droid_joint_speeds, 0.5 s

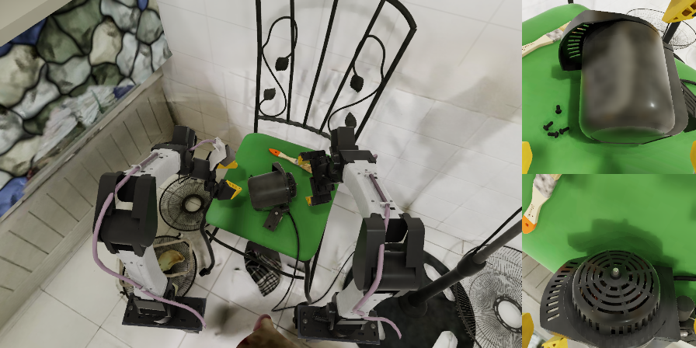R joints 4 96 71 -45 -24 78, 365 -134 132, 28 43 -86, -87 -26 -42, 94. L joints -2 106 68 -35 61 57, 363 75 128, 11 -87 -47, -95 -24 21, 94. Camera -99 -21 919, 52 2 -86, 7 -100 1

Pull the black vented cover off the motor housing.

[0.11, 0.17, -0.05, 0.25, 0.06, 0.09, 0.00, -0.17, 0.06, -0.10, 0.41, -0.05, -0.31, 0.00]
